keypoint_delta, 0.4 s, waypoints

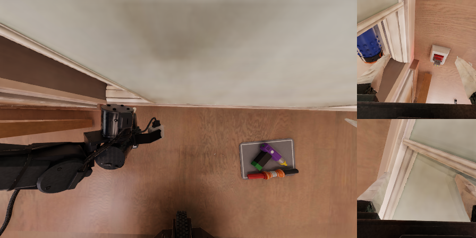R 703 412 17, -28 78 56, -34 -63 70, 100. L -161 394 -31, -13 95 27, -1 27 -96, 99. Camera 605, 0 100 -3, 100 0 0

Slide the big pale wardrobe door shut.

R445504505501502498497496503 L500500500501501495500498504
